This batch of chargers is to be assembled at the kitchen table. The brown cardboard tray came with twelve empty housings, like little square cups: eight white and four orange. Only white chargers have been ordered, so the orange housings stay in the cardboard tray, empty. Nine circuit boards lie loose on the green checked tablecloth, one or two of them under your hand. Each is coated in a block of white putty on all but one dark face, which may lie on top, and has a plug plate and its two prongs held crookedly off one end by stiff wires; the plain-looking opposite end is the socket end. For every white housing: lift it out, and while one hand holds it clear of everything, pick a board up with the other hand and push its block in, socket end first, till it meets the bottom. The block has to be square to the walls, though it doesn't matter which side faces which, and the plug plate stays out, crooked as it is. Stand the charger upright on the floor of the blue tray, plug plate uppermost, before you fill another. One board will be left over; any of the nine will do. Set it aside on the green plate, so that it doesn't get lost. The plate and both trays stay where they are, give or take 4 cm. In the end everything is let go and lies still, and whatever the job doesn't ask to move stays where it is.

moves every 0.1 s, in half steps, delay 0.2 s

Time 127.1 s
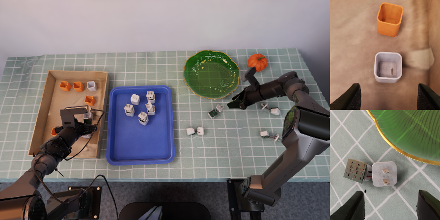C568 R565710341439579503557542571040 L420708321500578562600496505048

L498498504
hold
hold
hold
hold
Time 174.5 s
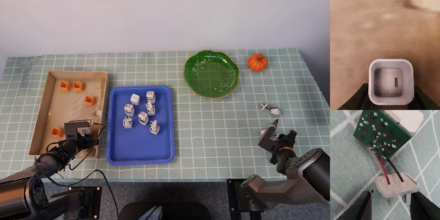C568 R614721307534576556537435566030 L421722309505586551600493502031

R496500498498500502485
R496502496498500502486
R496502496498500500486
R496500496498500500486
R496500496
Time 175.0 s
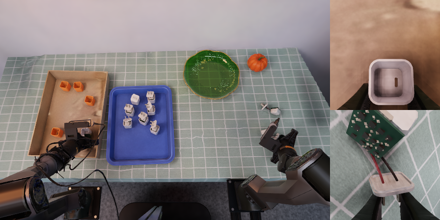C568 R615721308534576556537435566014 L421722309505586551600493502031

R498502496
hold
hold
R498500500500500500514
R498500500500500500508
hold
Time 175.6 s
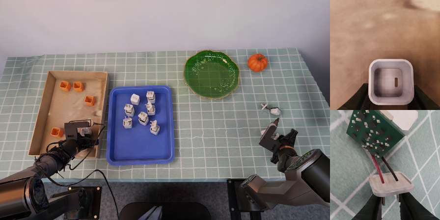C568 R615721307534576555537435567016 L421722309505586551600493502031

hold
hold
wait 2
R500500500492498506500
R500502500481498511500
R504502502471498519500
